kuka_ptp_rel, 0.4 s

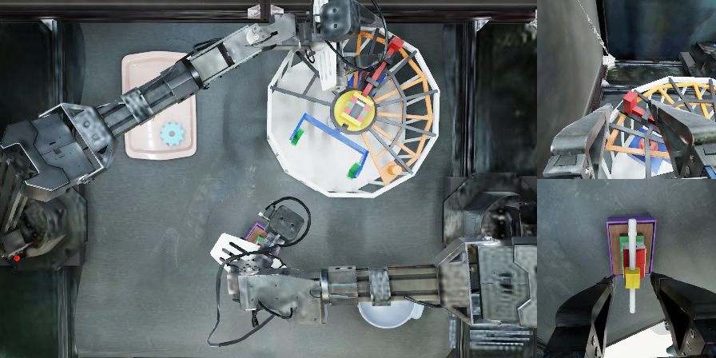R joints 5 28 -17 1 79 129, -58 18 120, -1 -2 -100, -54 -84 2, 36. L joints 34 42 -31 -78 27 84, 317 -186 216, 8 -96 -27, -100 -9 2, 40. Camera 113 0 897, -3 -1 -100, 0 -100 1

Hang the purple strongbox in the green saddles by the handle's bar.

R: PTP_REL {A1 0.13, A2 -1.50, A3 -0.36, A4 -0.20, A5 0.58, A6 0.15}
R: GRIP(0.0)
L: GRIP(40.3)
